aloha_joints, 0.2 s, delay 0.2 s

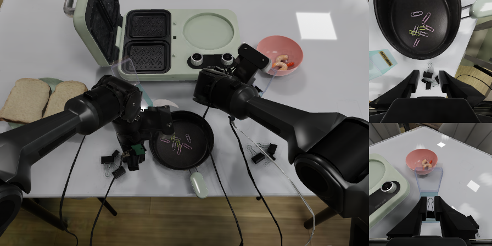R joints 36 120 -88 -51 67 107, 425 -156 89, 47 -53 -70, -73 -69 3, 13. L joints -33 103 -67 -2 57 53, 281 121 60, -1 1 -100, -99 -14 1, 41. Camera 17 10 680, 47 0 -88, -1 -100 0
[-0.577, 1.804, -1.167, -0.035, 1.003, 0.923, 0.48, 0.631, 2.102, -1.532, -0.891, 1.175, 1.868, 0.15]

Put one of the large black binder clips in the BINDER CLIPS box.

[-0.577, 1.804, -1.167, -0.035, 1.003, 0.923, 0.48, 0.619, 2.131, -1.510, -0.883, 1.133, 1.898, 0.00]
